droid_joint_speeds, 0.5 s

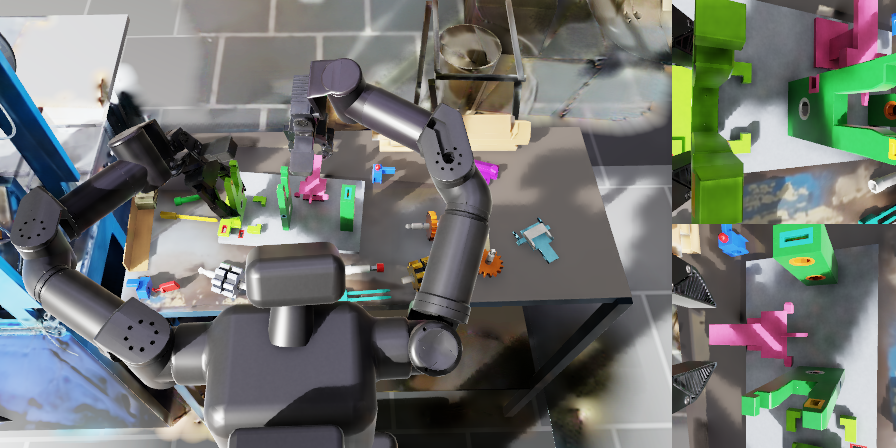R joints 62 -162 -72 -74 -5 -30 77, 534 -26 195, 26 -2 -97, 11 99 1, 49. L joints -94 56 -94 -98 36 27 -66, 476 160 73, -7 -49 -87, -99 12 1, 72. Camera -323 -65 1276, 52 -1 -85, -2 -100 0

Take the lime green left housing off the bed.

[0.00, 0.00, 0.00, 0.00, 0.00, 0.00, 0.00, 0.52, -0.04, 0.40, -0.03, -0.27, -0.05, -0.11, -0.09, 0.44]
